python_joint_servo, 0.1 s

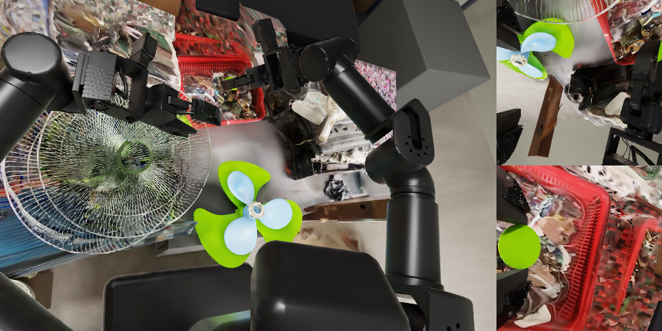R joints -97 -19 100 -51 -106 55 -3, 656 -86 191, 37 31 -87, 47 -87 -10, 53. L joints 105 133 110 -79 165 67 32, 439 36 313, -7 -85 -53, -10 -52 85, 68. Camera 146 196 923, 29 -36 -88, -11 -93 35
right.servo_j([-1.692, -0.337, 1.744, -0.883, -1.855, 0.957, -0.051])
right.gripper.move(0.053)
left.servo_j([1.825, 2.323, 1.921, -1.375, 2.883, 1.161, 0.561])
left.gripper.move(0.068)

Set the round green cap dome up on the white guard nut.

right.servo_j([-1.738, -0.418, 1.702, -1.012, -1.916, 0.999, -0.135])
right.gripper.move(0.046)
